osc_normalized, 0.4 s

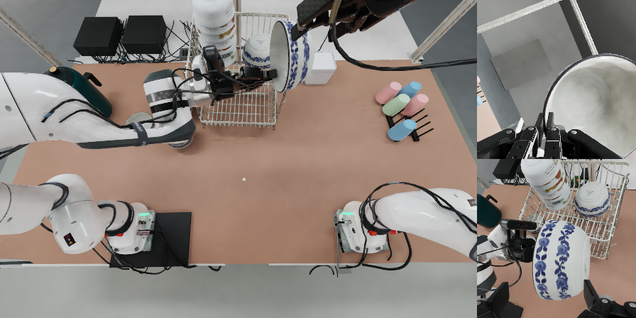R 282 -116 691, 38 41 -83, 32 -90 -29, 89. L 349 -74 533, 8 -98 19, -41 14 90, 8. Camera -55 18 936, 36 1 -93, -1 -100 -2

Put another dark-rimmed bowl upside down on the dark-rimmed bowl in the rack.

[0.039, 0.004, -0.026, 0.011, 0.001, 0.000, -1.00, -0.004, 0.000, 0.000, 0.000, 0.000, 0.000, 1.00]
